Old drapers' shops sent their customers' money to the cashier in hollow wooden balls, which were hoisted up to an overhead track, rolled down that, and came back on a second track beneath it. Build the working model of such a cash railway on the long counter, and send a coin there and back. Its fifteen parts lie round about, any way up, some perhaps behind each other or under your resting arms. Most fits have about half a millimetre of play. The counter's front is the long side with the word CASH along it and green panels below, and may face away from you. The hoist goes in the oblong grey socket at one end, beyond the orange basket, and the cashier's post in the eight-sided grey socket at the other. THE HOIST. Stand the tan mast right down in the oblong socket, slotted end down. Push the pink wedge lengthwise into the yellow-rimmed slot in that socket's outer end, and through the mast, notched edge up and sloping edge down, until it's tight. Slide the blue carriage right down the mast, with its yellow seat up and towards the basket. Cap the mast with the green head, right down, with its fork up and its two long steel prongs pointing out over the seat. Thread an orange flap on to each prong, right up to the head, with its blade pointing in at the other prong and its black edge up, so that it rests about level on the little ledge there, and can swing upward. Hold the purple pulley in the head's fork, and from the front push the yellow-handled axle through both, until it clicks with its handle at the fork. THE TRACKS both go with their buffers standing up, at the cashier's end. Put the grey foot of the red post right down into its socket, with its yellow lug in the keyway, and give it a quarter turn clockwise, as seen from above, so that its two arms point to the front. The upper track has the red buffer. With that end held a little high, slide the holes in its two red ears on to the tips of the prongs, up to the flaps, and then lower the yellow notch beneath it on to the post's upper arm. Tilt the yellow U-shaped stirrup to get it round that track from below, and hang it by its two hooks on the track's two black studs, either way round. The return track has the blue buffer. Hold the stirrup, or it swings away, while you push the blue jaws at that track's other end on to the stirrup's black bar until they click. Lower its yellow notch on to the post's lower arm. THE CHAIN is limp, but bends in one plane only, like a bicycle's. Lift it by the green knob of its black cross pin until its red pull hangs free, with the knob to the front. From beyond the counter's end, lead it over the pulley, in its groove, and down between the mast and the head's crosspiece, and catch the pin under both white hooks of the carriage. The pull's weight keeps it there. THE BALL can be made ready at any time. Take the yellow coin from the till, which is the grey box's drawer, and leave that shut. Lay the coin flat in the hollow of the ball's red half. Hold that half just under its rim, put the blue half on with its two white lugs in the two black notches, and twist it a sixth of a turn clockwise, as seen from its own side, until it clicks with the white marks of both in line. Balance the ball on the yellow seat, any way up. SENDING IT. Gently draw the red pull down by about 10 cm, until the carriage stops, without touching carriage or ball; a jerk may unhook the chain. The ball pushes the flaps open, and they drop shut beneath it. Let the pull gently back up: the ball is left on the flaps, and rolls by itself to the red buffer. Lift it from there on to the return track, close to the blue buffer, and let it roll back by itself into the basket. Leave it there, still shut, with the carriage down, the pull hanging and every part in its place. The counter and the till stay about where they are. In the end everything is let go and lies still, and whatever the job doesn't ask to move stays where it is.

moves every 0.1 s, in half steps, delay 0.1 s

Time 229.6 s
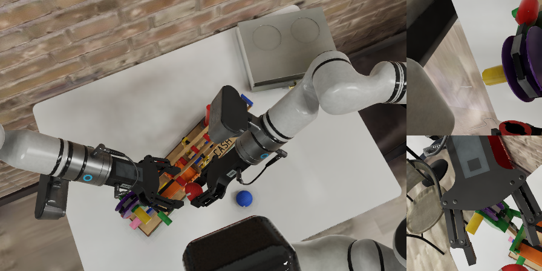C574 R498685272442571460507553584040e599629304 L490677273577563490487531594061e412627231

R506502494453534480490 L502494501
R504502493447538478490 L503496499
R503502492447540478490 L503496499
R504502493446540477490 L503496499
